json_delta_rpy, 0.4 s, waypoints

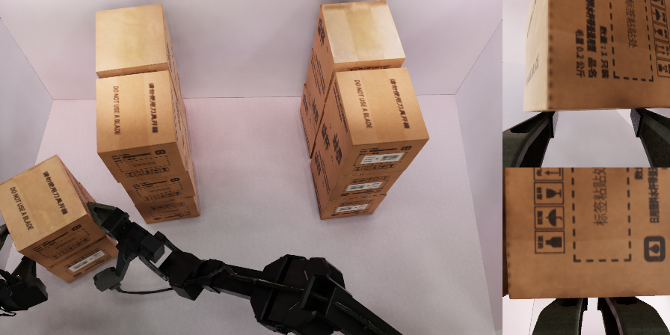R 320 314 181, 56 83 2, -1 -1 100, 6. L 247 438 188, 91 -8 -40, -41 -24 -88, 69. Camera 11 1 985, 44 0 -90, 0 -100 0

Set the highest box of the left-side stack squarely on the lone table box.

{"right": {"position": {"x": -13.9, "y": 1.4, "z": 14.0}, "rotation": {"roll": 1.4, "pitch": -0.9, "yaw": 1.8}, "grip": 0.08}, "left": {"position": {"x": -6.0, "y": -2.5, "z": -3.3}, "rotation": {"roll": -0.5, "pitch": -0.1, "yaw": -1.5}}}
